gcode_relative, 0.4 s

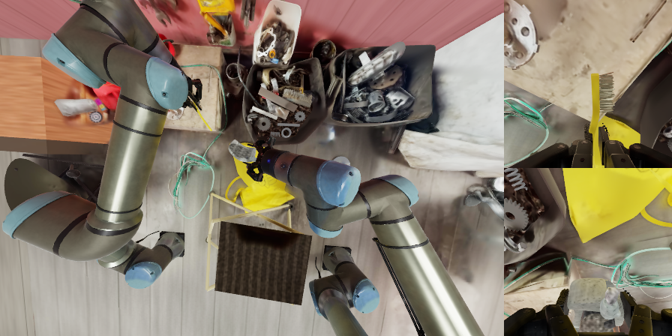R 548 46 272, 14 60 -79, -97 24 1, 58. L 710 254 223, -36 -22 -91, 51 -86 0, 10. Camera 548 17 767, -10 3 -100, 7 -100 -3

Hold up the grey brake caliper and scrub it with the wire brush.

T1 G91 G1 X0.1 Y3.0 Z0.6 A-0.2 B0.0 C-0.4 S17.5
T2 G91 G1 X2.5 Y2.7 Z-0.2 A0.0 B0.0 C0.0 S0.1
